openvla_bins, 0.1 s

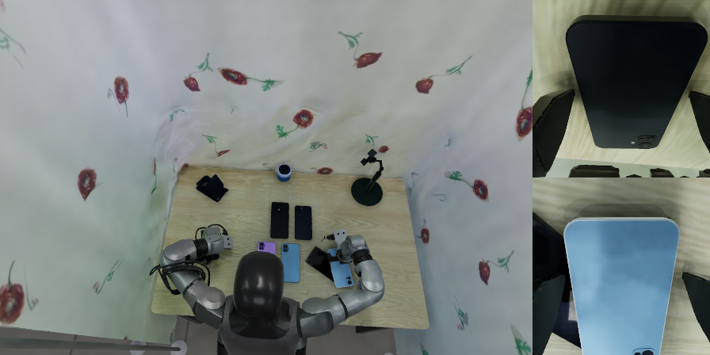R 275 305 1191, -1 41 91, 99 -9 6, 81. L -233 283 1203, -29 52 80, 17 85 -49, 81. Camera 1206, 1 -48 -87

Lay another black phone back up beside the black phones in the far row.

128 128 128 128 128 128 255 129 128 128 130 129 128 129
